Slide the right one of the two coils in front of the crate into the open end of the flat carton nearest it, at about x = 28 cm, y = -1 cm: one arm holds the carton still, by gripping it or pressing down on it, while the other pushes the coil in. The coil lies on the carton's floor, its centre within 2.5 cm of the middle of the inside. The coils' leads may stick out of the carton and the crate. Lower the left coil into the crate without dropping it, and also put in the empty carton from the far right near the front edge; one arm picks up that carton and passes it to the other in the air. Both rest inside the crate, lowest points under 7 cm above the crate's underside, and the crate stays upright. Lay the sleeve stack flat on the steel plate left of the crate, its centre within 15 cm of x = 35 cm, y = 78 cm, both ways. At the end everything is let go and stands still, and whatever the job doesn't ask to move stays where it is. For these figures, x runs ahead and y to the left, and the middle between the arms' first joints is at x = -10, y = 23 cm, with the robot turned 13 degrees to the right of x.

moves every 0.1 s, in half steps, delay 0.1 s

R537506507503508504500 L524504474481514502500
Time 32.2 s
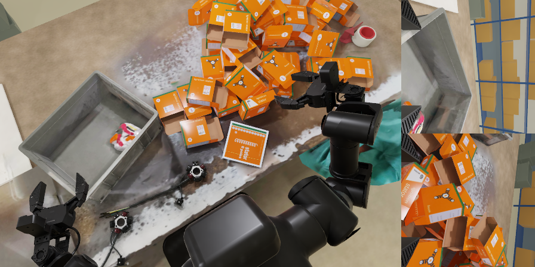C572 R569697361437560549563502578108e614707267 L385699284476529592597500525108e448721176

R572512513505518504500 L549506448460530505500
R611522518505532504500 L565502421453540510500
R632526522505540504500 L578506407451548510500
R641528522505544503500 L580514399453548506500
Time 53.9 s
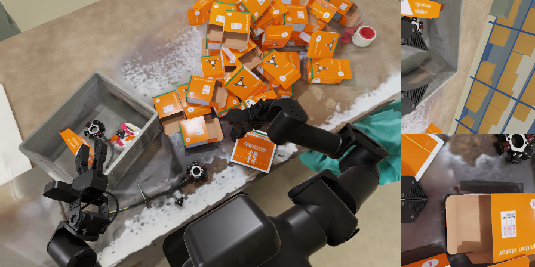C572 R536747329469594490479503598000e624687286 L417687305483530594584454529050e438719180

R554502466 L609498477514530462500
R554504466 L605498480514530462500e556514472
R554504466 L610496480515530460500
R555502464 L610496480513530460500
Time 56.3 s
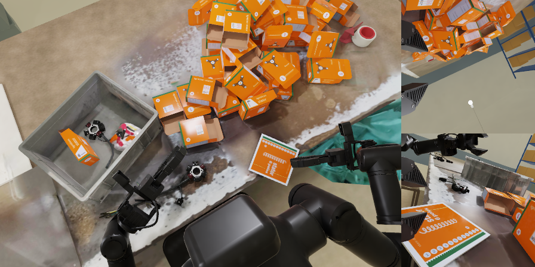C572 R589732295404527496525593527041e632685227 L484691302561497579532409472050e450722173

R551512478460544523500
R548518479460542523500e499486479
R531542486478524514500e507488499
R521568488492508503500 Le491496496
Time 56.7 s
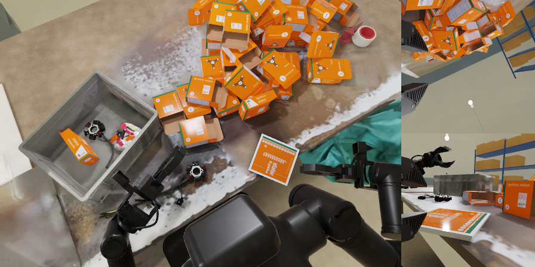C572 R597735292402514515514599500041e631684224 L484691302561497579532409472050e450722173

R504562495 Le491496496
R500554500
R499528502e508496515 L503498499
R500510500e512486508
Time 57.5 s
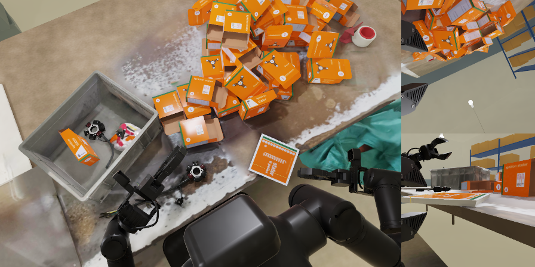C572 R598746291402513517513599498041e631685227 L484691302561497579532409472050e449721173

R483504498
R464508496498502499500
R445506502
R438506510e485512484
R450502511e493506492
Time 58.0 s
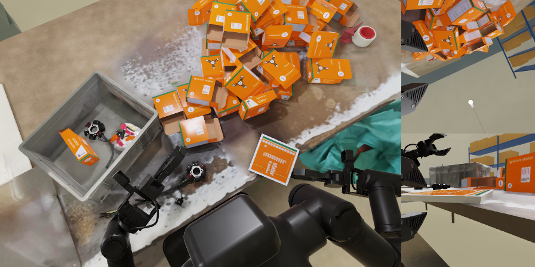C572 R589748292403514518514599497041e629687224 L484691302561497579532409472050e449721173

R465504503
R479502503500500500460
R486500502502500501460
R495500502500502500468
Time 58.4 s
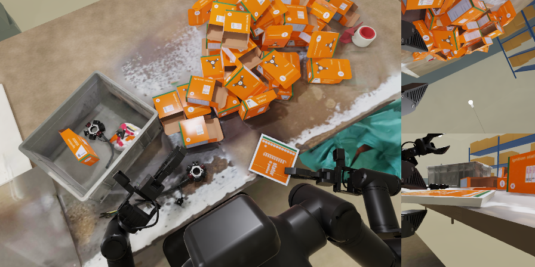C572 R584748292403514518513599497024e628688224 L484691302561497579532409472050e449721173

R500504500501502498487e504492500
R503490499499500497487e511482496
R504472497499498497487
R501440503512484512490
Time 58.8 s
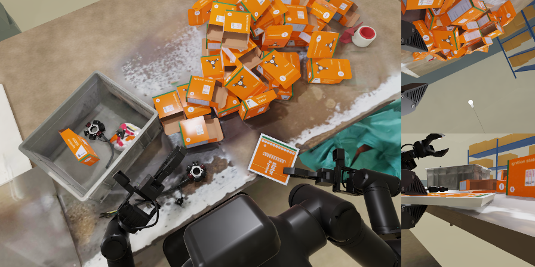C572 R583745292402513518512599497012e630686225 L484691302561497579532409472050e449721173

R497420507524472525489
R483406512537462534490
R475404515547458536490
R452414526536474531490e518492555
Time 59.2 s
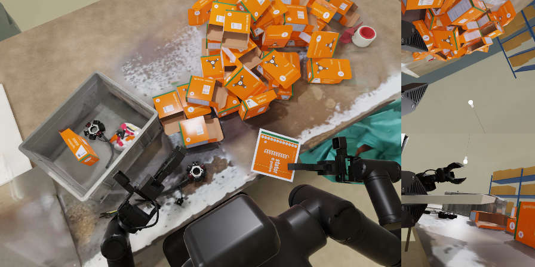C572 R581726294401489493488597523011e634683232 L484691302561497579532409472050e449721173

R432426536522490524490e509500536
R410440539507504517490
R391446547501512512490
R384446551497516510490
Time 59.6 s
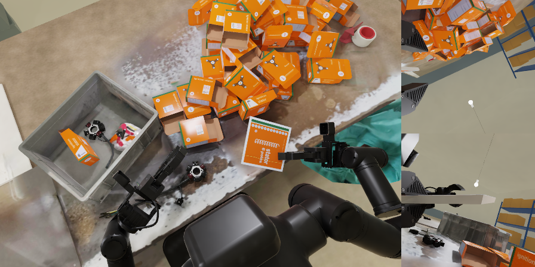C572 R566716302402479492478593530011e634685237 L484691302561497579532409472050e449721173

R384444551500518509490
R384444551499518511490
R383442550498516513490
R380442551497512516490
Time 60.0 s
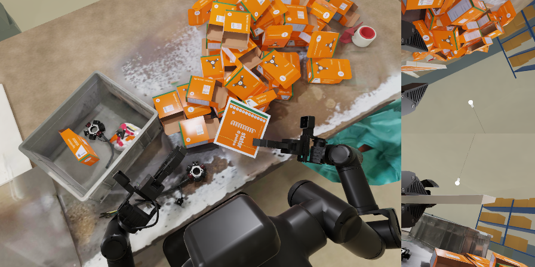C572 R542707313403476506479593530011e624698236 L484691302561497579532409472050e449721173

R381442549498508519490
R401452539498504519490
R421458530497500516490
R458476517497500510490
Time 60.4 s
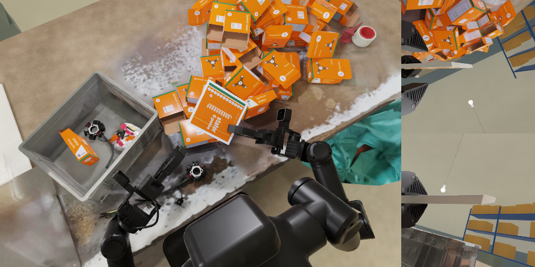C572 R519698322407466513470591528011e612709240 L484691302561497579532409472050e449721173

R488486506
R502494501
R502494501
R502494501
R502494501
R502494501
R502494501
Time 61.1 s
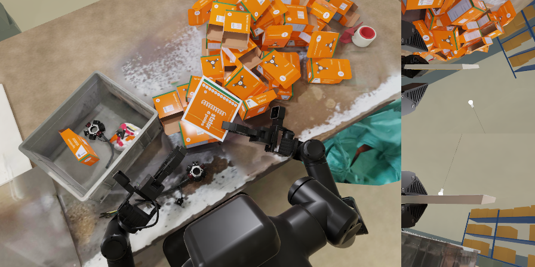C572 R517697323407464513469591527011e610711242 L484691302561497579532409472050e449721173

R500496500
hold
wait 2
L514498518
L528498538
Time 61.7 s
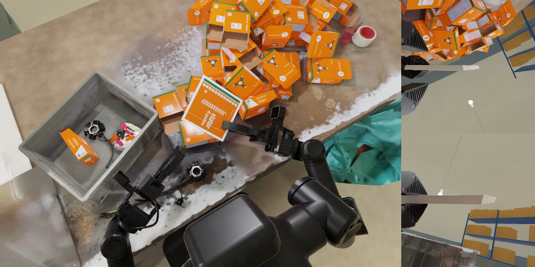C572 R517696323408464513468591528011e610711242 L485691303561497579532409472050e450722176

L543496559
L551496569
L553496566e503508566
L550496562e494502559
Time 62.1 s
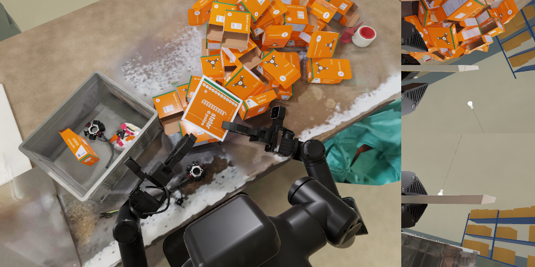C572 R517696323408464513468591528011e610711242 L494690316560496580532409472050e453725186

L540502546
L529500532
L515502520498500499460
L507502512498500499460e471492508
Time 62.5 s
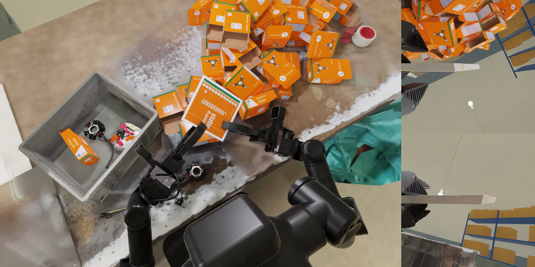C572 R517696323408464513468591528011e610711242 L500690323561497579531409472041e452725193

L502504505500500500460e469492500
L503506499499502502478
L503502499500502500490
L503502499500502500490
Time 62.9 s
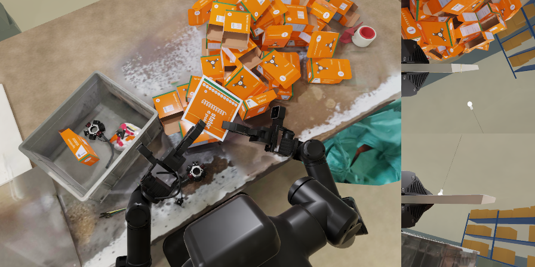C572 R517696323408464513468591528011e610711242 L500690324561497579532409472011e450724194

L503502499498500499490
L503502499
L504502497
L503502499
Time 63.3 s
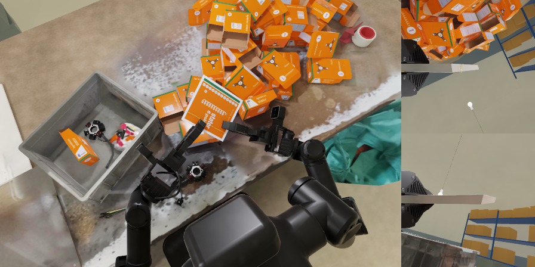C572 R517696323408464513468591528011e610711242 L500690324561497580532409472011e450724194

L503502499
L503502499
L503502499
L503502499
L503502499
L503502499
hold
R502500501500500500530
R506502501500500500530
R521512497501500498526 L489500486
R537522498500500496511e531478495 L475494474e465490472
